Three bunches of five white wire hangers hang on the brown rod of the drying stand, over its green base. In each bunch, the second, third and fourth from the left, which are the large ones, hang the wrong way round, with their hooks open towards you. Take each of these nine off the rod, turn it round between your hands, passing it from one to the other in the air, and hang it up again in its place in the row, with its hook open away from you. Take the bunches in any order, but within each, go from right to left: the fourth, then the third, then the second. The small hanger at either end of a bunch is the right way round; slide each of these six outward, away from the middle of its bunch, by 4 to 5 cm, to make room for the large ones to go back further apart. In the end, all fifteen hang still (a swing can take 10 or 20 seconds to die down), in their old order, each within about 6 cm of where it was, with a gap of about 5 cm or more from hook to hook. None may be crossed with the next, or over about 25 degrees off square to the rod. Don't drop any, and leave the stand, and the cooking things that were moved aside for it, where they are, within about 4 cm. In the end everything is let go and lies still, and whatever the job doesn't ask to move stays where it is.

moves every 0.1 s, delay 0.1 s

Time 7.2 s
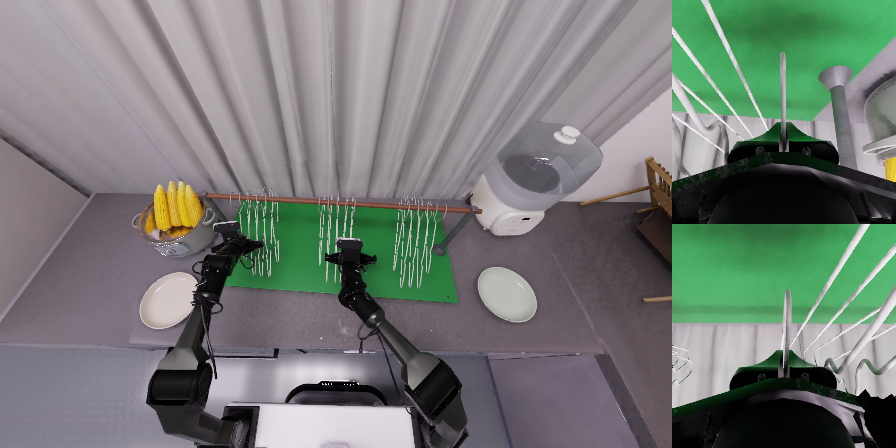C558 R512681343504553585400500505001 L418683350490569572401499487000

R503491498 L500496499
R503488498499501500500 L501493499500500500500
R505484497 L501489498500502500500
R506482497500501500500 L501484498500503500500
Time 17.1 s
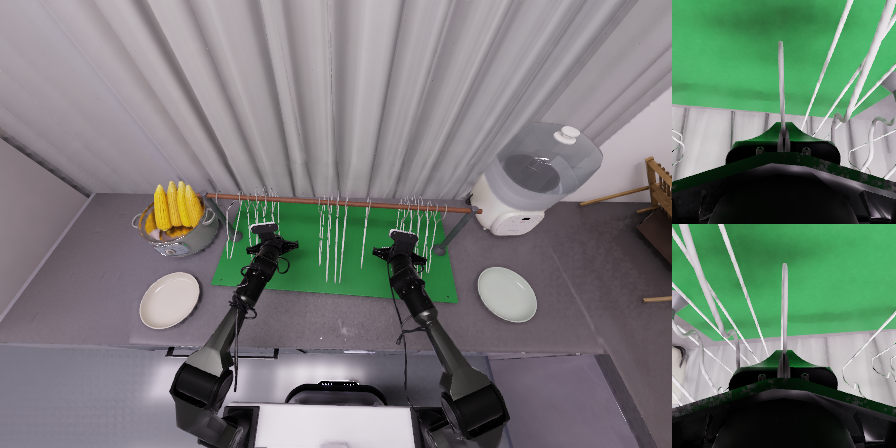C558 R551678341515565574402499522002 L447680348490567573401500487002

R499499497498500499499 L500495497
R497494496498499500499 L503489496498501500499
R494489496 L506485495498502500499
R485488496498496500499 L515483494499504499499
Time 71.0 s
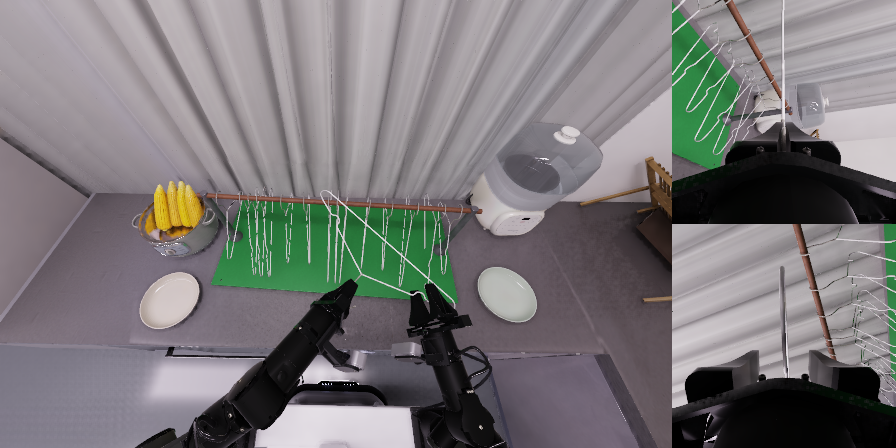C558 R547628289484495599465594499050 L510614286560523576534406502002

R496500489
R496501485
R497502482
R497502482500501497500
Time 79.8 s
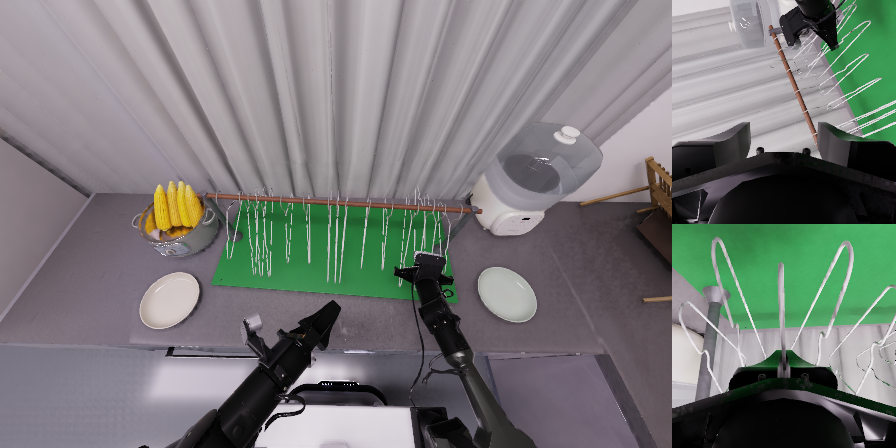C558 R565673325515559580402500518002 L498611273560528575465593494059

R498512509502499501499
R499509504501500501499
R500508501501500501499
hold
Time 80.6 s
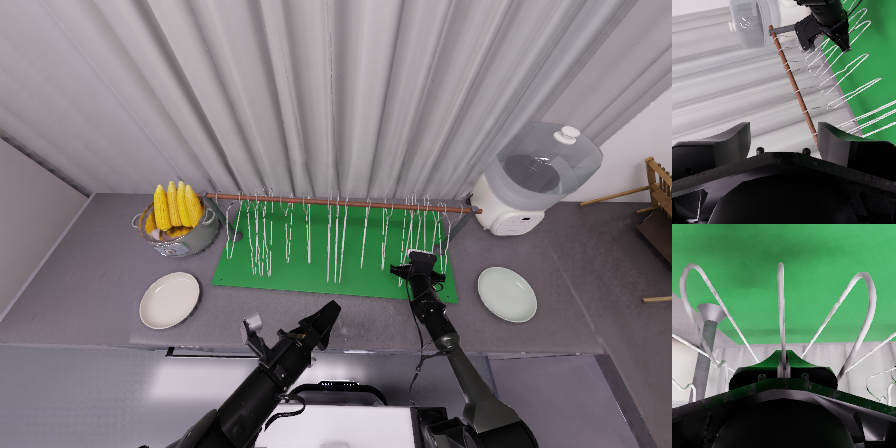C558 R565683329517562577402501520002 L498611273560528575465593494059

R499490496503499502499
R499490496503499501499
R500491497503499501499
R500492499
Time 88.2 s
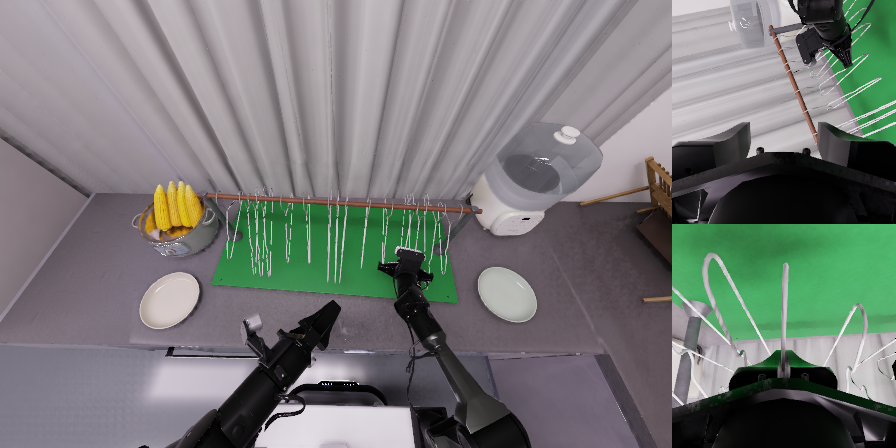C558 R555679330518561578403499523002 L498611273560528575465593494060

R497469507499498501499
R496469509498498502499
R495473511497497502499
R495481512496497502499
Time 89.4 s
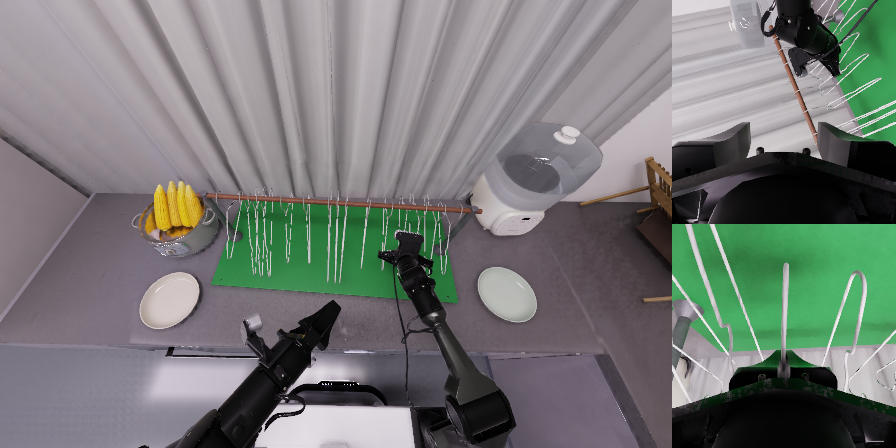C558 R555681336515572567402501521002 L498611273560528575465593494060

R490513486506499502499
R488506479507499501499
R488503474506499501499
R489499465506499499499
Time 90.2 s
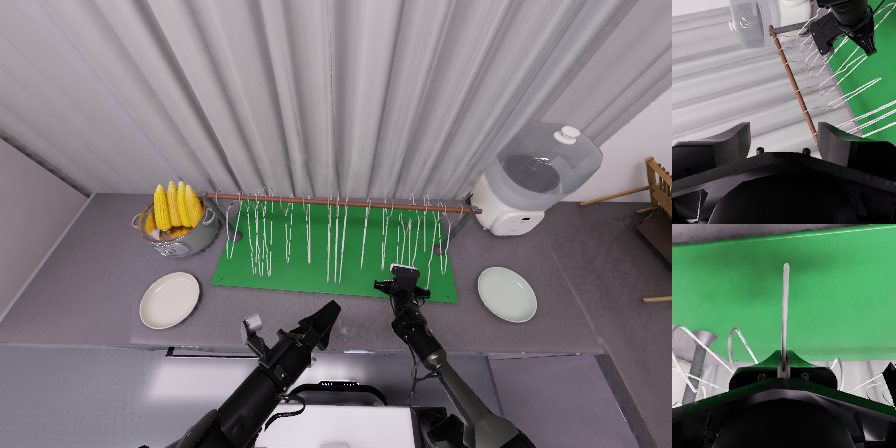C558 R552686314516566573402503519002 L498611273560528575465593494060

R509486432509491488499
R514484433512490486499
R517483435514489485499
R521482445517489482499
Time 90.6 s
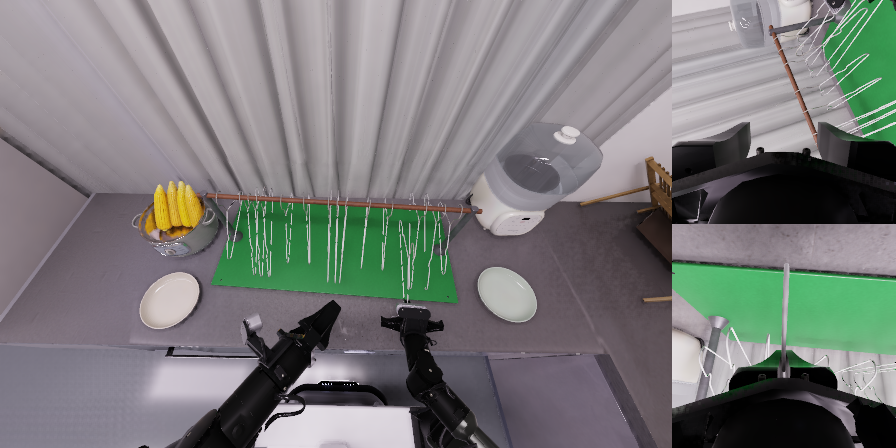C558 R554679288510552585401512505002 L498611273560528575465593494060

R523481455519489479499
R524475471521490477499
R523469482524492475499
R517460496524495470499
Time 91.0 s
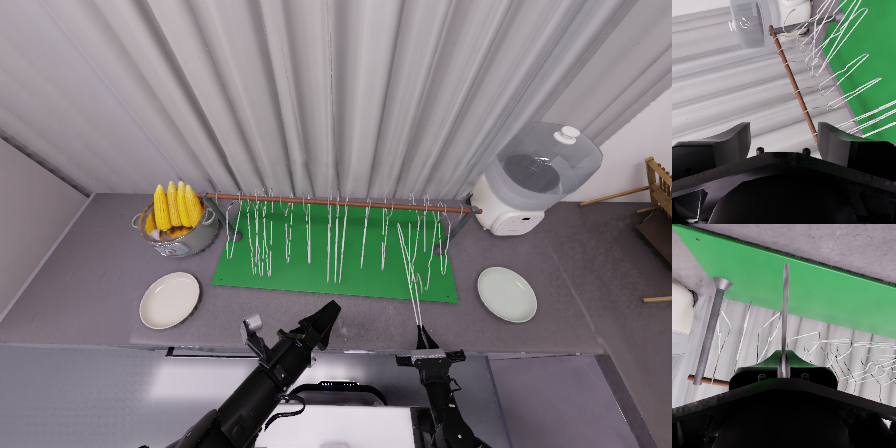C558 R560671274501530595403525493002 L498611273560528575465593494060

R511455505524498465499
R496447514522497460499
R483443518519495457499
R468442520515490457499
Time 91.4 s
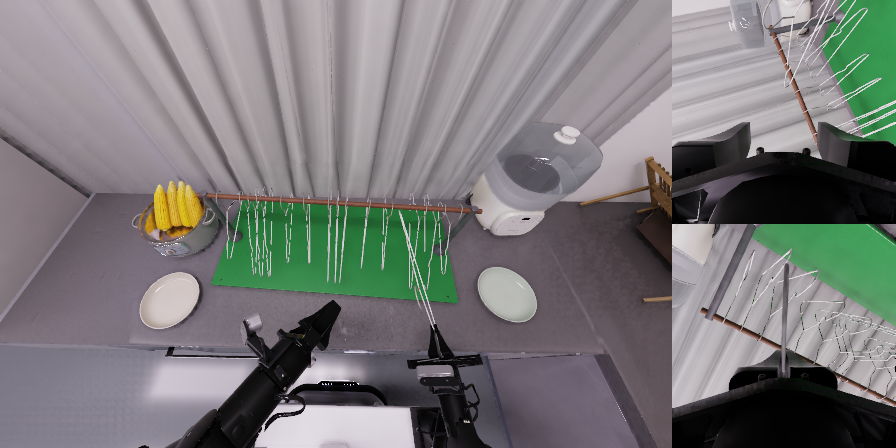C558 R562657275500507600417555496002 L498611273560528575465593494060

R457445521510485459499
R456451522509485462499
R457456522509486465499
R465469520507490473499
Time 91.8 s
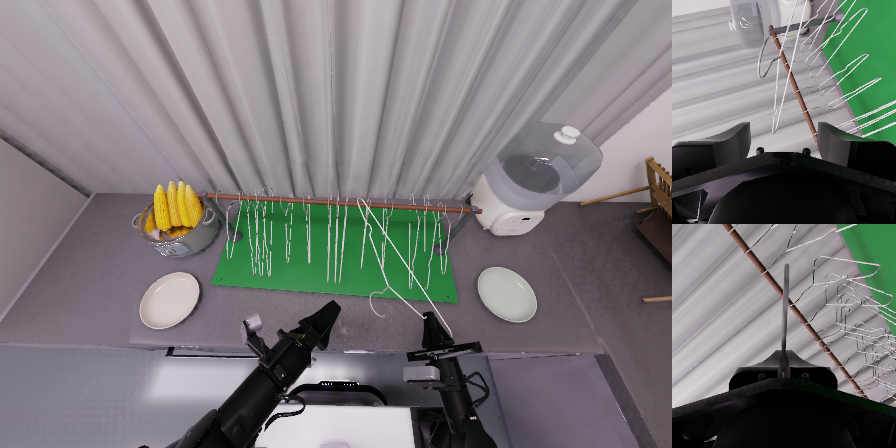C558 R551640279484497599441581493002 L498611273560528575465593494060

R472479518505493479499
R481490516502497486499
R487496514500499491499
R492502512498500496499
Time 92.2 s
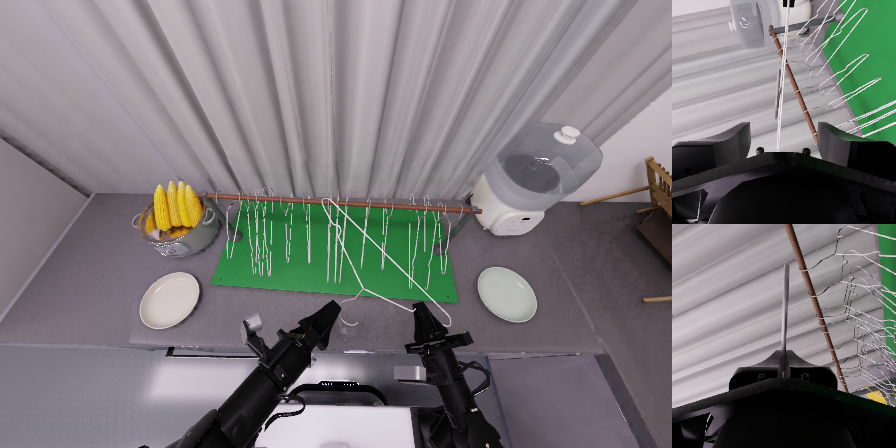C558 R544631281474492596461592497002 L498611273560528575465593494060

R495505511497501498499
R496506511497502499499
R496506511497502499499
R496507511496502499499
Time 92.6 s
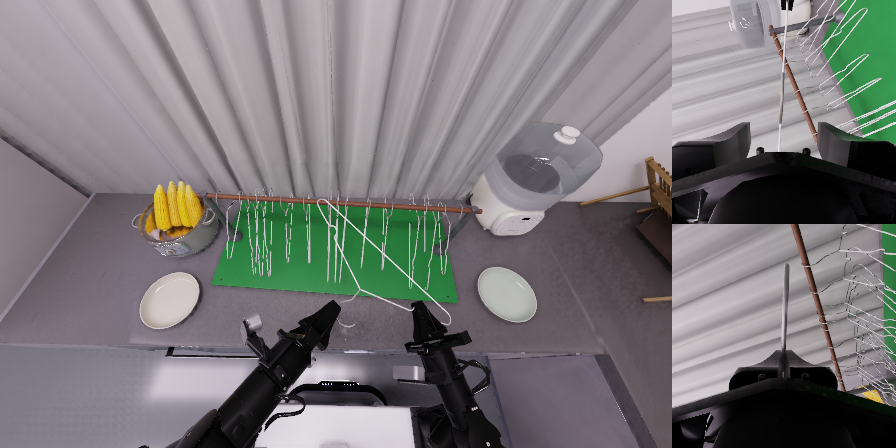C558 R543630281472491596463593498002 L498611273560528575465593494060

R496507511496502500499
R498506509497502500499
R500503506
R502500503
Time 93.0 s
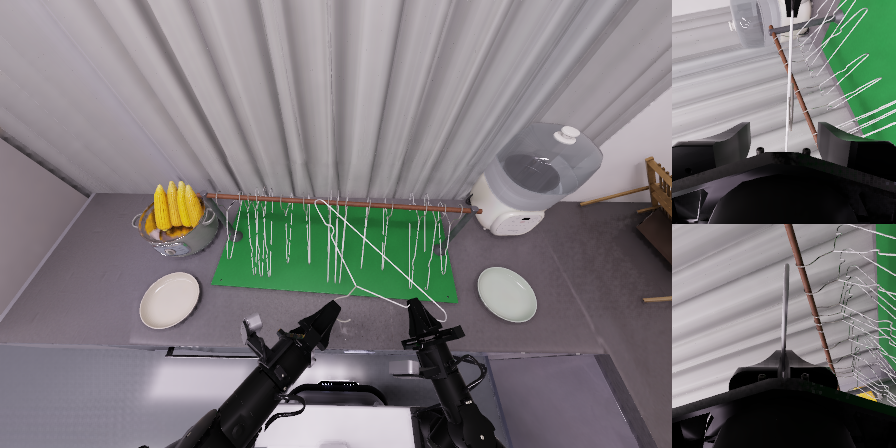C558 R541632284472495596464593495002 L498611273560528575465593494060

R502499501
R502499500
hold
hold
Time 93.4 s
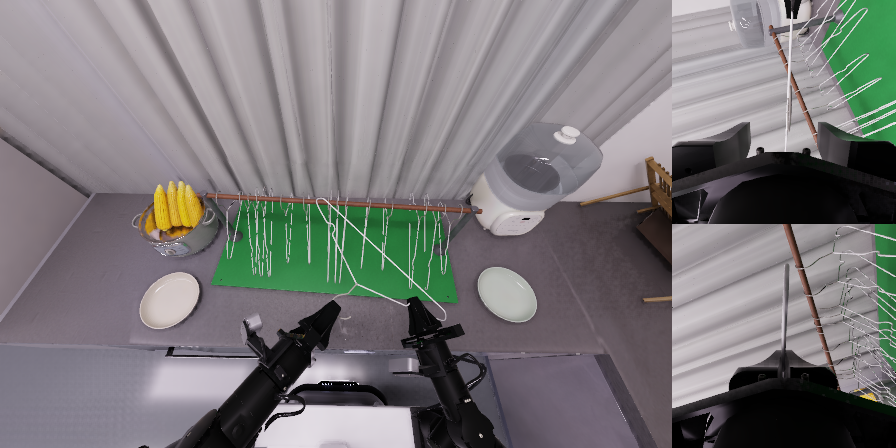C558 R542632284473495596463593495002 L498611273560528575465593494060

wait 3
L501502501
L501503501501500501500
L504508504501500502500
L507512508501500503500
L513512514
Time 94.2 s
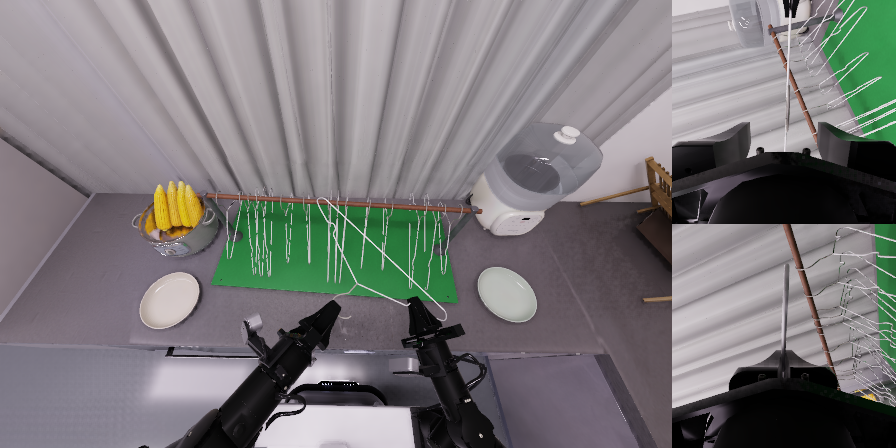C558 R542632284474495596463593495002 L498611273560528575464593494060

L517511520
L518510522
L516507520
L511502514500501499466
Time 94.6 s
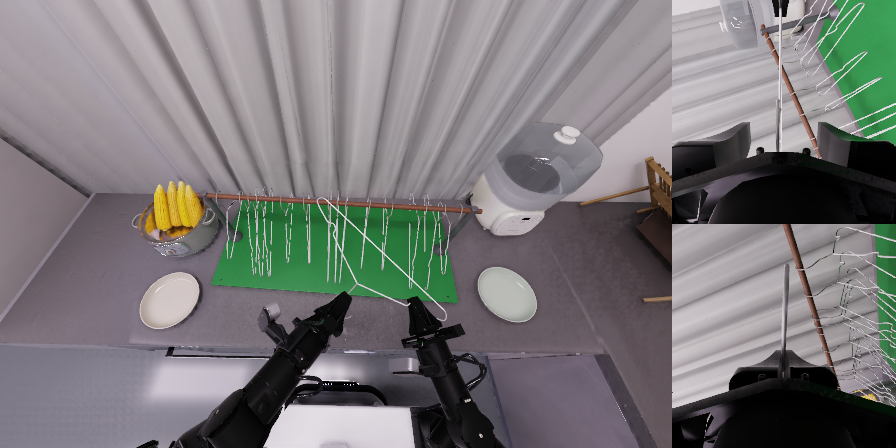C558 R542632284474495596463593495002 L503616279558530575461592494060

L507499509501501498466
L502497504501501498460
L500495501501501498471
L498496500500500498485
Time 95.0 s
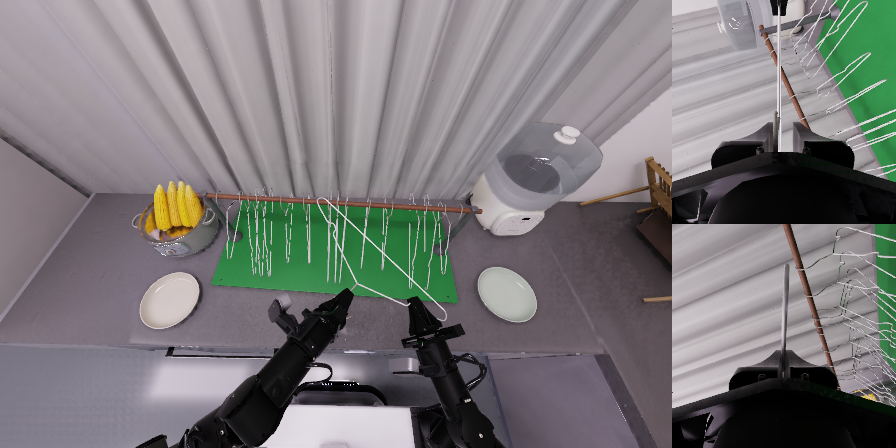C558 R542632284473495596464593495002 L506617282559529575461592495002

L498499500
L498498500
L498498500
L498499500
L498499500
L498499500
L498499500
L498499500
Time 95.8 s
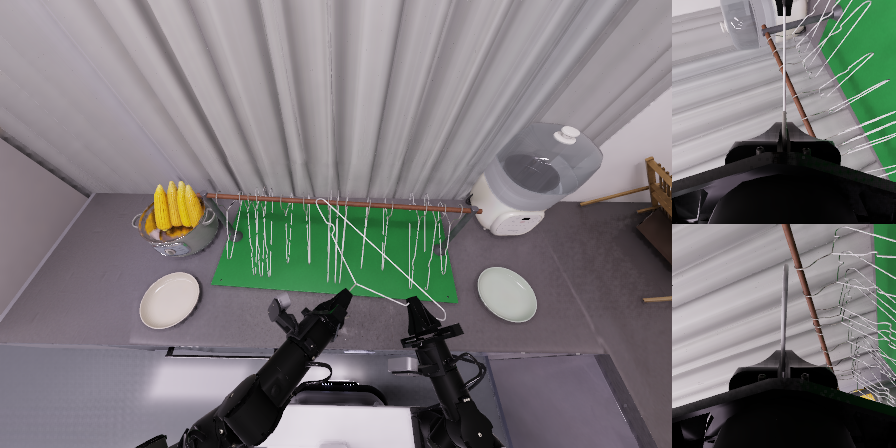C558 R542632284473495596464593495002 L506617283559529575461592495002

hold
hold
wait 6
R500500500500500500540
R500500500500500500540
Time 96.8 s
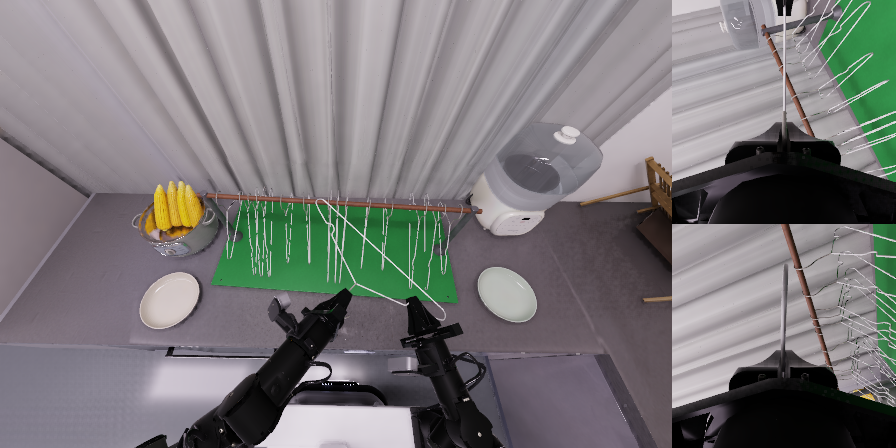C558 R542632284473495596463593494012 L506617283559529575462592494002

R500500499500500499540
R499500498500500499528
R498500494500500499514
R498500490500500499505
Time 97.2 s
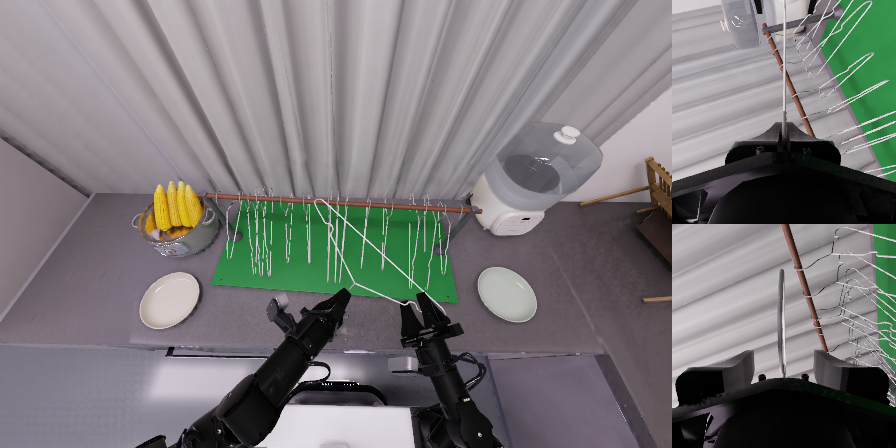C558 R541632284473495596463593494059 L506616283559529575462592494002

R498499484
R499497480
R500498480
R501498482
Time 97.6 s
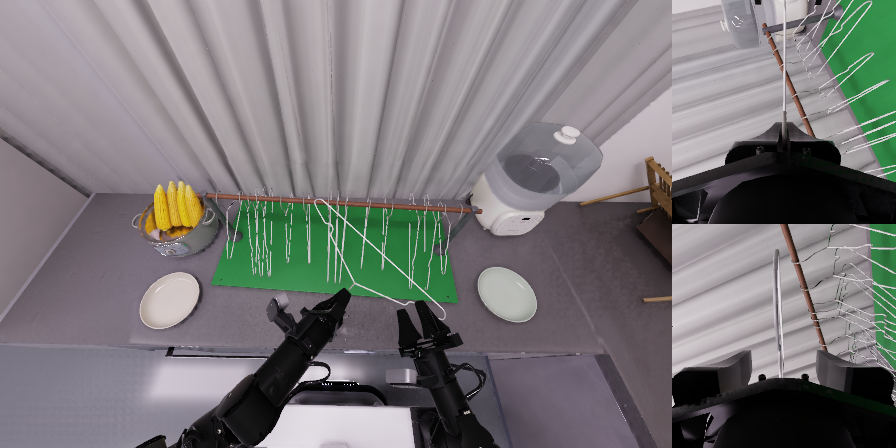C558 R540632279472496596463593493059 L506616283559529575462592494002

R501497485
R501497488502502498500
R501496493503502497500 L501500500506503507499
R501495496503501497500 L501500500511505514499
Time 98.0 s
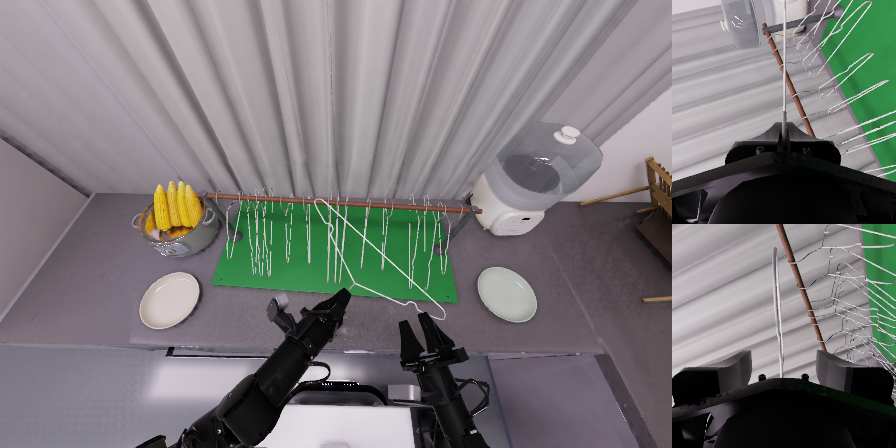C558 R540631273473497596461592492059 L506616283559529575462592495002

R500495498504501497500 L500500500523509529499
R499496499504500497500 L500500500532512540499
R499496500504500497500 L500499501540515550499
R498496500504500497500 L499499502545517556499
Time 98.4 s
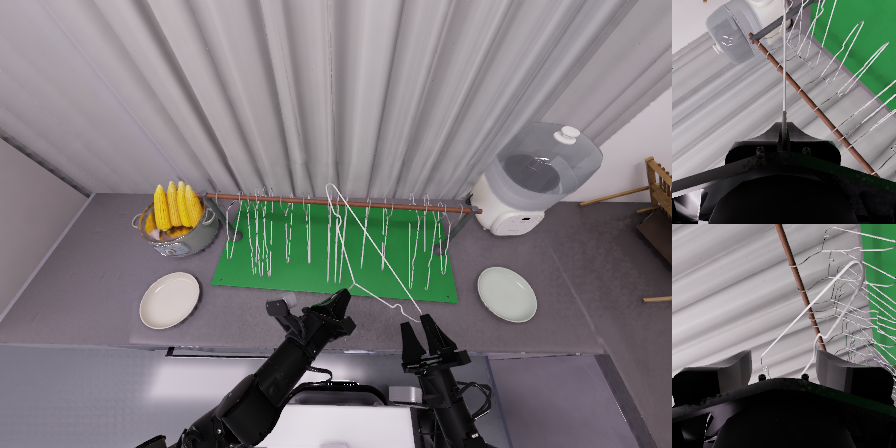C558 R541631273474498597461592492059 L506616283558529576436574521002

R497496500504500497500 L499499502547518559499
R497497499503500497500 L500499501548518560499
R498499500502500497500 L500498501548518560499
R499501500 L500498501547518559499
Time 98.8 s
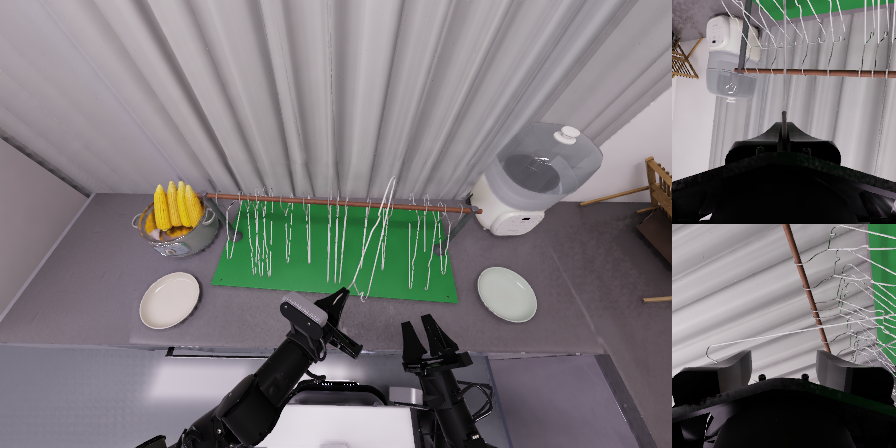C558 R541629272474495596462592495059 L506616283557528577422491561002

R499502501 L500498501548518560499
R499503501 L501499501547518559499
R499503501 L501499500547518558499
R499503501 L501499500546518557499
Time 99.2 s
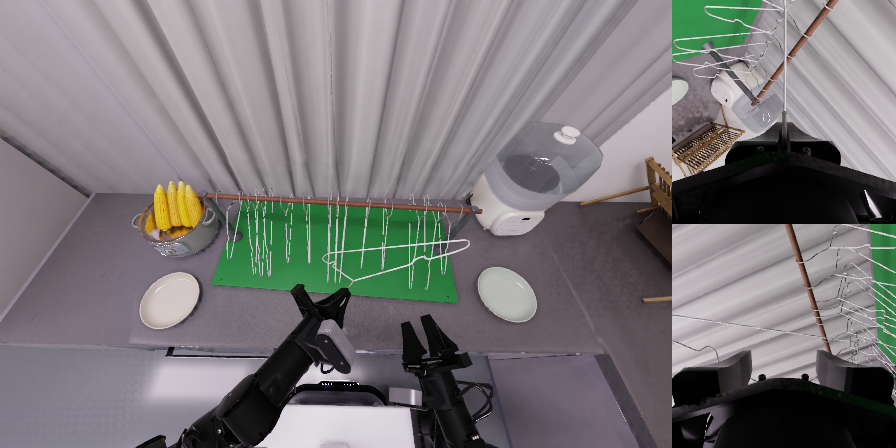C558 R541629272474495596462593495059 L506615283558526577461426554002

L502499499542516552499
L502497499538515546499
R499500501 L502498499527511533499
R499499501 L501498499519507523499
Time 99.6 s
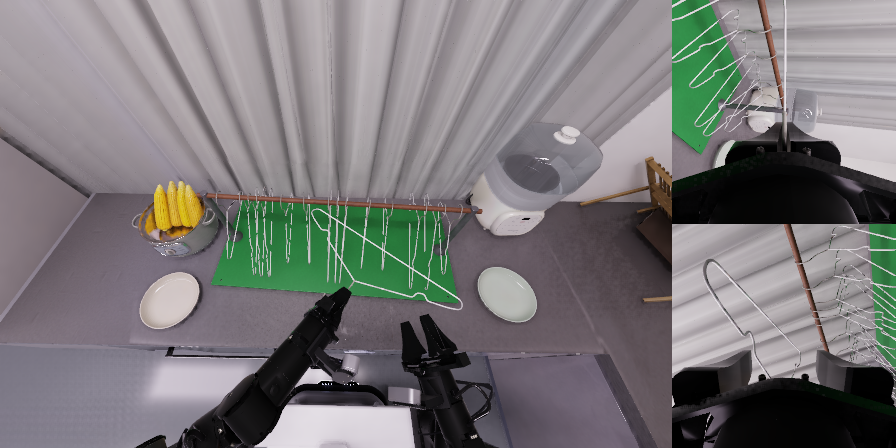C558 R541630273475495597463593495059 L507616282559525577527404511002

R498497503 L501498499510504511499
R498495506501500500500 L500498500504501504499
R498493509502500500500
R498491511
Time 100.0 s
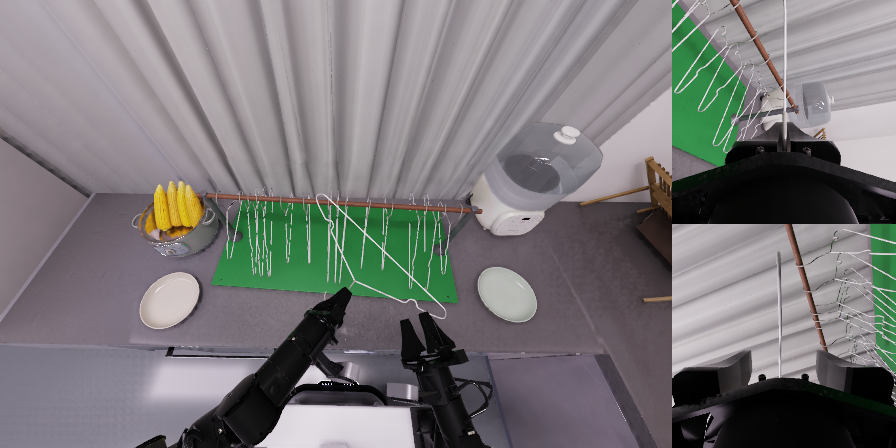C558 R540630275476495597465594496059 L507615283559525577537407501002

R500492513
R501493514
R502495514501498502500
R502495513500498503500
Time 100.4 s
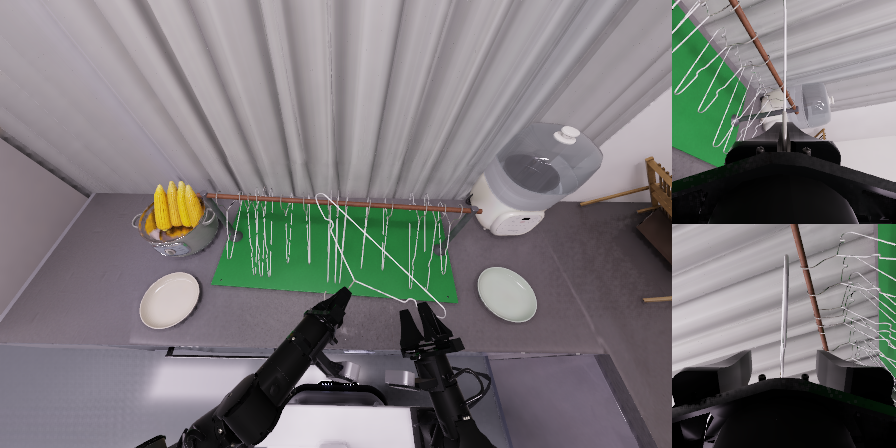C558 R541630280476494597468595498059 L507615283559525577537407502002

R501495511500498504500
R501495508500498505500
R502494505500499506500
R503493502500499506500
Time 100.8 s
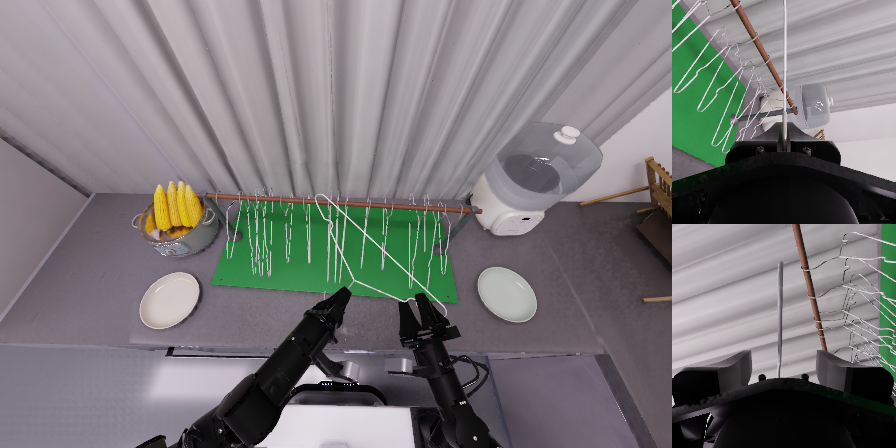C558 R541630284475494597469595498059 L507615283559525577536407502002

R503493500499500506460
R503493498499500506460
R503493497499500506460
R503492497500500506474
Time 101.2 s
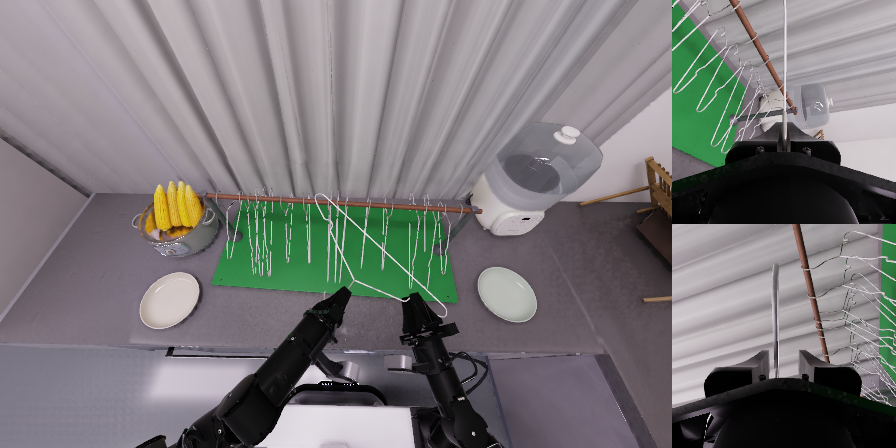C558 R541631285475494597469595498012 L506615283558525577536407502002

R503493497500500506488
R502496497499500504500 L502498500
R502497498 L502499500
R501498499 L502499500
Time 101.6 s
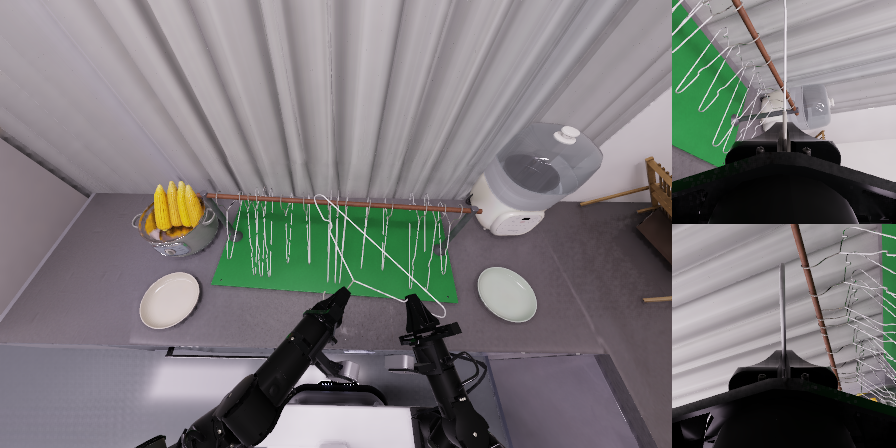C558 R541630285475494597465594497002 L506615283558525577536407503002

hold
hold
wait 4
L501500499500501500540
L500500499500501500540
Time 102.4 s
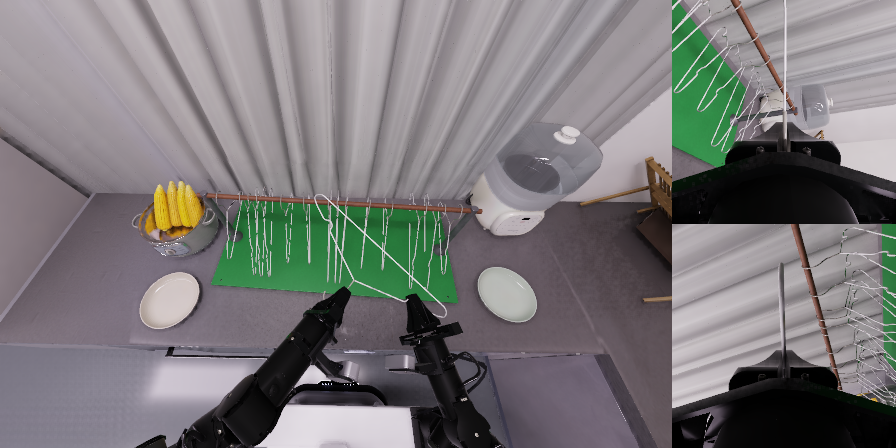C558 R541629285475494597465594497002 L506615283559525577536407503007

L498500498500500500540
L496502497498499500528
L490501490497499500514
L484499483
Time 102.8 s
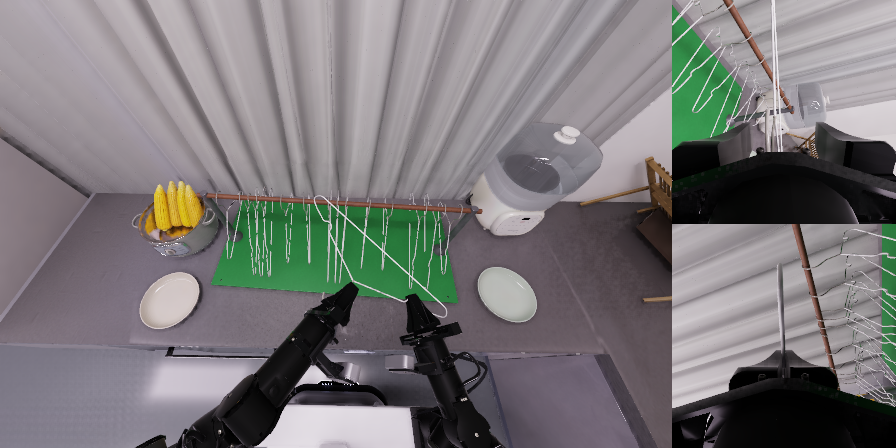C558 R541629285475494597466594497002 L507614282560523577536407500057

R503503499499501504499 L477498477497499500500
R506506499498502505499 L473499474497498501500
R513514497496504510499 L474501475496498501500
R519519494495506514499 L476503478496497502500
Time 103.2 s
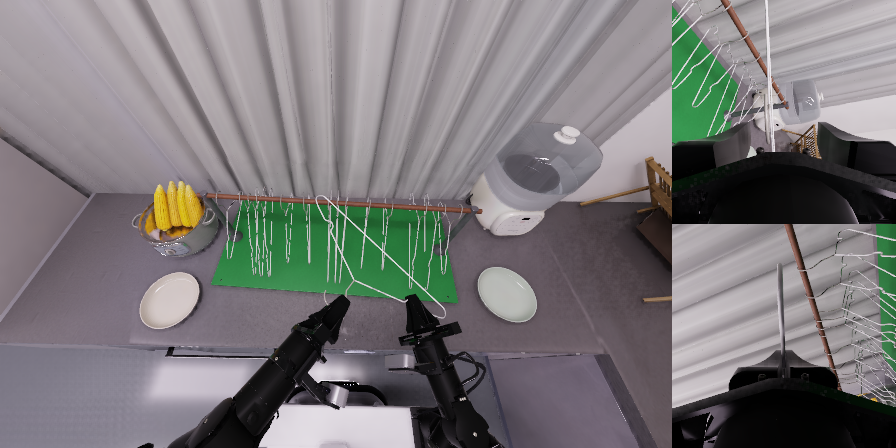C558 R542632285477496597461592495002 L501609273561521576534406498059

R527528489492510524499 L482506486496497502500
R533534486491512530499 L488509492496497503500
R537543483489514538499 L493512498496497503500
R538549482488515542499 L496513501496498503500
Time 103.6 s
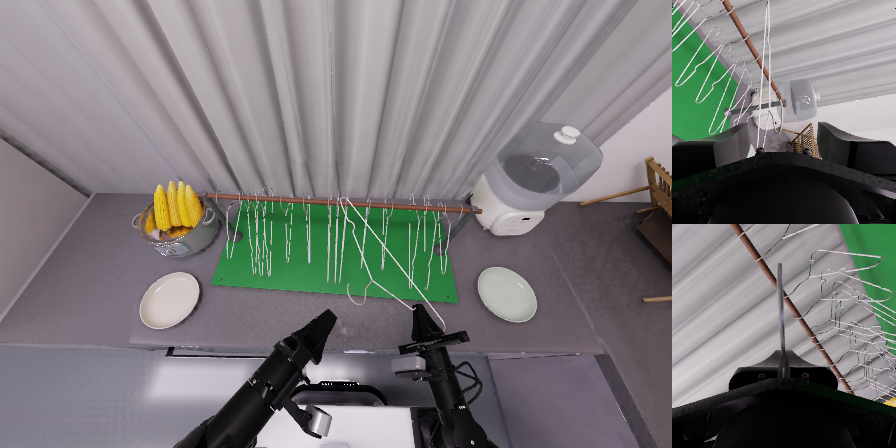C558 R548642281486502599439578490002 L497607269561520576533406499059

R533550481486514543499 L497513502497498503500
R526547481486511542499 L497513503497498503500
R512541484484507536499 L498513503497498503500
R501537487483504531499 L498512503497498503500
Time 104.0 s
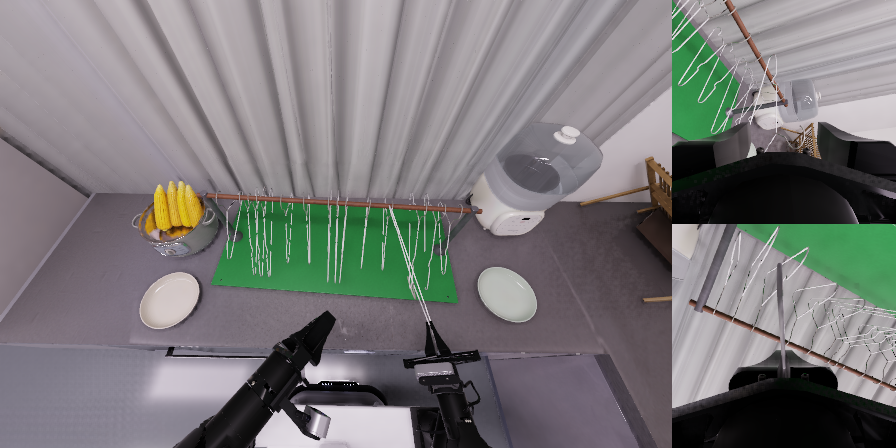C558 R559659274496519598405531490002 L497608268561521576534406499059

R488527495482503524499 L498509502497498502500
R479519501483502519499 L498507501498498502500
R477506518488504510499 L499505501
R477498531492505502499 L499503501
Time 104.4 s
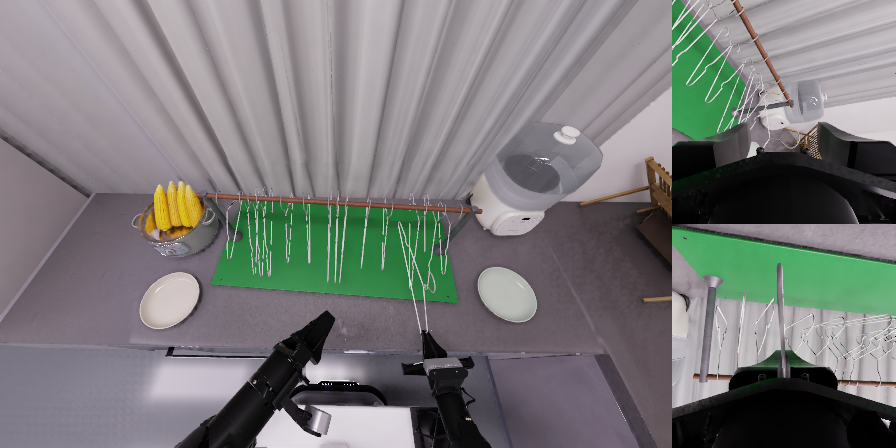C558 R556667272496539592400503494002 L496610269559524577536407502059

R480492551495506500499 L500500501
R481490564496507500499
R483489573497506502499
R485488576498504503499
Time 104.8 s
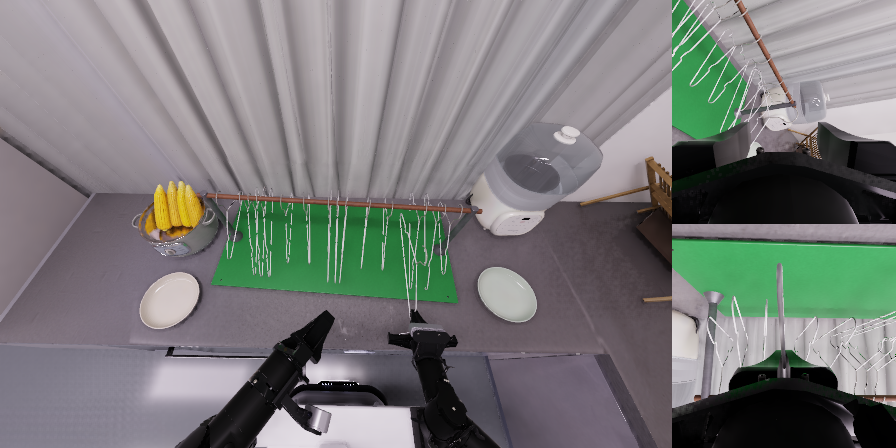C558 R552667290507548588400500508002 L496611269559525577536407502059

R489489572500502504499
R491487566502500504499
R495489555504498503499
R498489548505496502499
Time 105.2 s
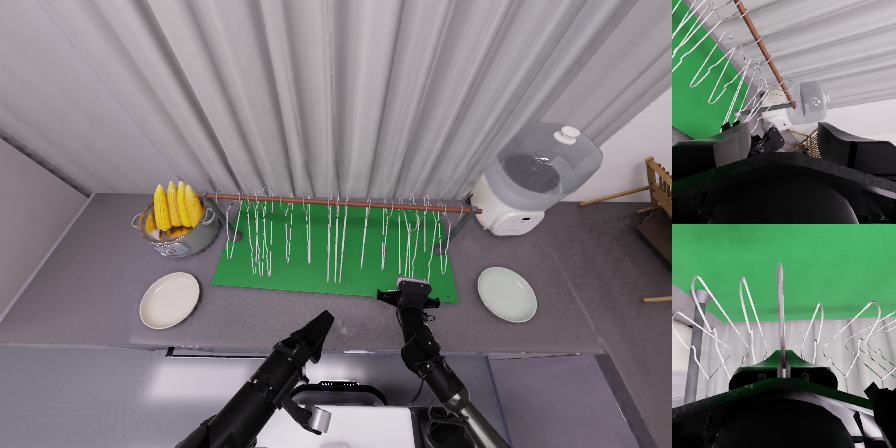C558 R550669313511553584401498515002 L496611269559525577536407502059

R501490539506496501499
R502490534507497501499
R501498526506497501499
R501504520505497500499
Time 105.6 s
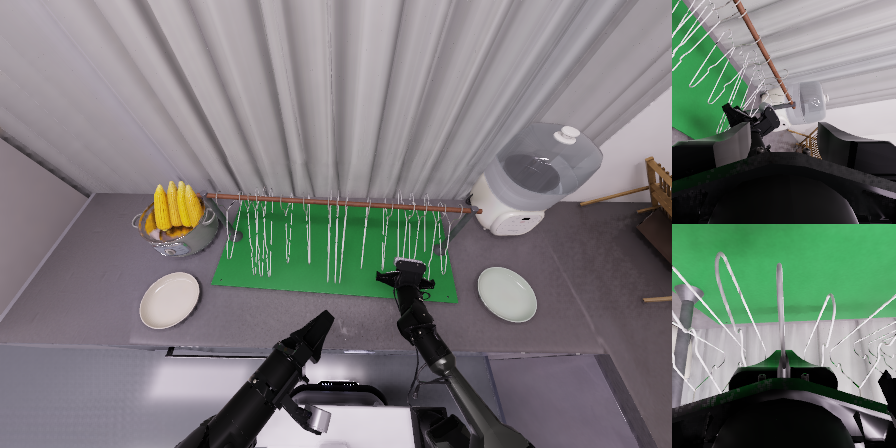C558 R552674324513554583401499516002 L496610269559524577536407502059

R500506514504497500499
R500506510503497500499
R500504506503498500499
R500502504502498500499
